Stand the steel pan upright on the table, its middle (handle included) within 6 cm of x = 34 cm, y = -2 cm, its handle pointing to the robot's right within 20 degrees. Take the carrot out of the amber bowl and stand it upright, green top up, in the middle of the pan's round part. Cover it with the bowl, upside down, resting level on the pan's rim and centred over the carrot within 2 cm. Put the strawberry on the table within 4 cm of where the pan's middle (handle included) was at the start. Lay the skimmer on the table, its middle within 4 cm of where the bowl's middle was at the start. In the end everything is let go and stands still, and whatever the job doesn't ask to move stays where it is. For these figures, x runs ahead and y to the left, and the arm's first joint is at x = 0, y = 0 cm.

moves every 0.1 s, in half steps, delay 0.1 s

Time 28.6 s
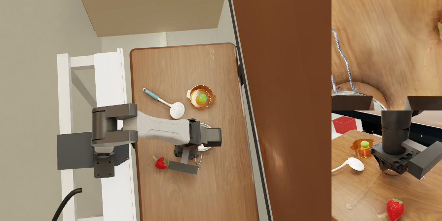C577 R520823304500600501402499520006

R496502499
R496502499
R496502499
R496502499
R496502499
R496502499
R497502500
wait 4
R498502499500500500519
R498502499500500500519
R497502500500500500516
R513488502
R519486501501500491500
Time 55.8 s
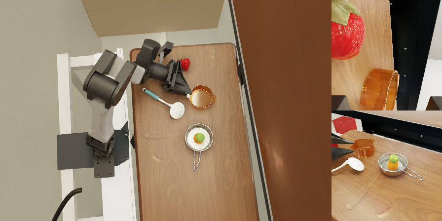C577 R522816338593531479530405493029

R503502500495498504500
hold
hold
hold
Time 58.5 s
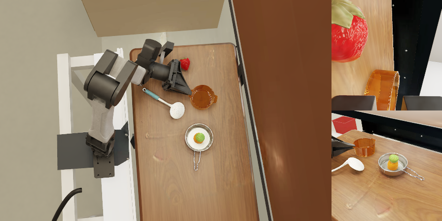C577 R522815338593532480531405495003

R512450518509500494498
R504450508505500496498
R497452493500500500499
R495452487496500502500
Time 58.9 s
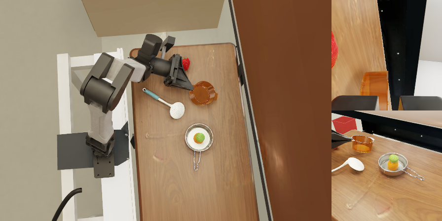C577 R523809340593531481530405493001

R495456489
R496462492500500500500
R499470494
R500474497
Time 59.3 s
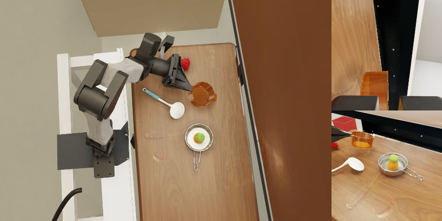C577 R522804338593532480532405496001

R502478501
R502482501
R502486501
R502488501
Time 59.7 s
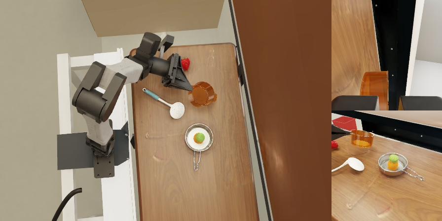C577 R522803338593532480532405497001

R502488501
R502488501
R502488501
R502492501
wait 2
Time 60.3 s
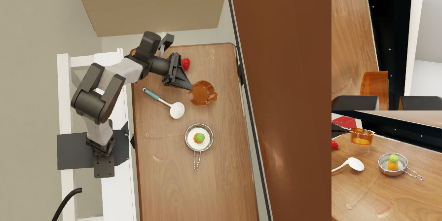C577 R522801338593532481531405495001

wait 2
R494508471513506509500
R489516443528510520500
R491514437556516525500
R490520444575518529500
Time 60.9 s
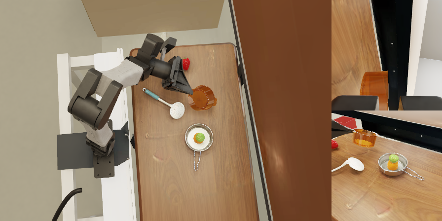C577 R522800332590538479537408490001

R488530455583520532500
R487538464588518535500
R489532478591516534500
R495520489595514532500
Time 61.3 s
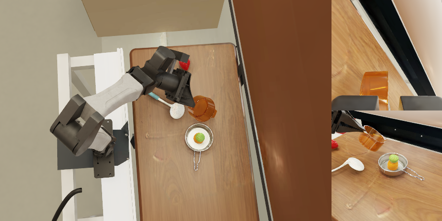C577 R523797321582556486543425450001

R493520495593512534500
R494516498593510534499
R493512503593510534500
R494506505595508532500
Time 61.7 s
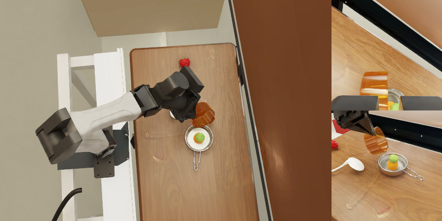C577 R524798312572570504542461418001

R493512510595508535500
R490520510596506538500
R490518510597506539500
R491516509597506539500
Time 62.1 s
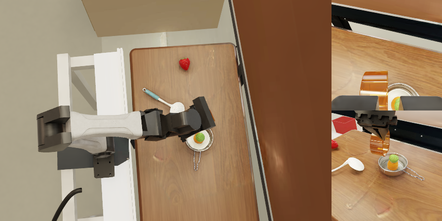C577 R525799305563573527533506406001

R491508509598508535500
R492504504599508533500
R492502501597510532500
R495502497599510530500
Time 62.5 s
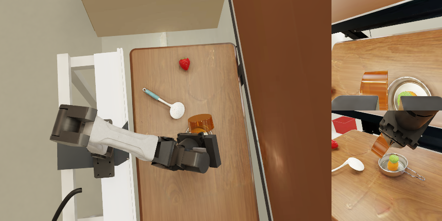C577 R524802300556567549520546414001

R496504495597512529500
R497508490597514529500
R499514492595514528500
R501518488592514526500
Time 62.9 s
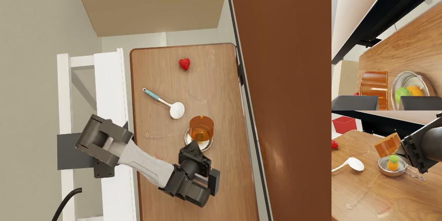C577 R524806295553545572500585447000

R502522494571510518500
R500524497551506511500
R496516502533502506500
R493512503523502506500
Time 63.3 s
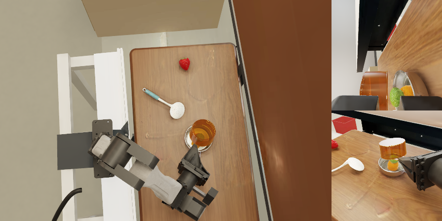C577 R525811292555526579490596476000

R494512501515500503500
R494514501512500504500
R493520503509500504500
R493520503509500504500
